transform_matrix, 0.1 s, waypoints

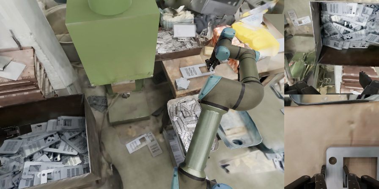R 764 -687 360, 0 1 -100, 1 100 1, 34. L 371 369 782, 49 1 -87, -2 100 0, 88. Camera 63 3 1358, 51 -13 -85, -24 -97 0
right matrix: -1.000 0.007 -0.005 0.764 0.007 1.000 0.007 -0.687 0.005 0.007 -1.000 0.360; gripper: 0.034
left matrix: -0.870 -0.015 0.493 0.371 -0.011 1.000 0.011 0.369 -0.493 0.004 -0.870 0.782; gripper: 0.088

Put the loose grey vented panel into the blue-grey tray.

right matrix: -1.000 0.007 -0.001 0.765 0.007 1.000 0.006 -0.689 0.001 0.006 -1.000 0.412; gripper: 0.000
